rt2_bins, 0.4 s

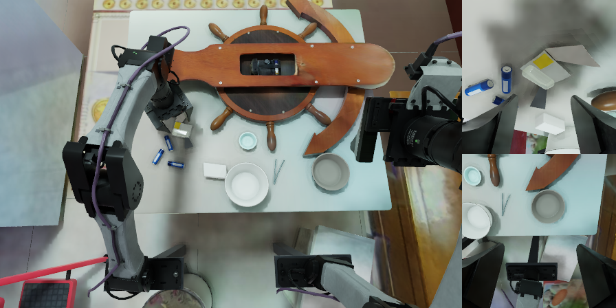R 271 -275 318, 49 0 -87, -3 -100 -1, 87. L 414 147 56, -1 0 -100, 54 -84 -1, 61. Camera 148 -1 768, 23 -1 -97, -1 -100 1

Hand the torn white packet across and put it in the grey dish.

0 128 128 128 128 128 128 0 127 126 128 127 128 70 77
